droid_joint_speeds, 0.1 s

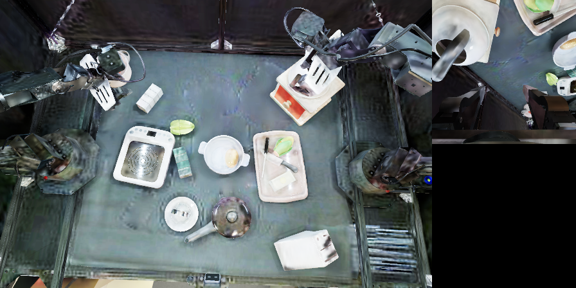R joints -34 -21 20 0 64 -1, 185 -189 251, 25 37 -89, -84 54 -1, 61. L joints 50 -33 58 -3 28 21, 211 283 121, 42 -42 -81, 83 53 17, 36. Camera -161 6 799, 29 0 -96, 4 -100 1

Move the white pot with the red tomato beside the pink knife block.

[-0.01, -0.01, 0.01, 0.00, -0.01, 0.00, 0.00, 0.50, 0.22, -0.16, -0.31, 0.32, 0.61, 0.41]
